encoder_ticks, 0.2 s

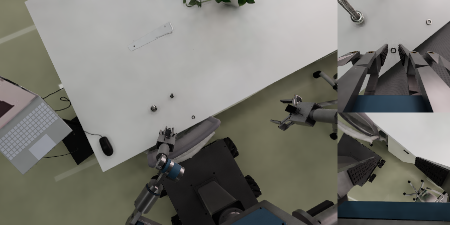R joints 144 -46 -94 -117 71 140 2, 347 -414 231, 25 3 -97, 57 -81 12, 93. L joints -113 -92 148 -94 -9 84 -22, 513 56 36, 33 -28 -90, -63 -78 1, 28. Camera 440 86 1205, 13 -6 -99, -46 -89 -1
3682,1519,975,713,2851,3643,2071,93,764,996,3729,979,1943,3002,1801,28

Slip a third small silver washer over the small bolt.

3682,1519,975,713,2851,3643,2071,93,770,999,3730,975,1949,2998,1799,27
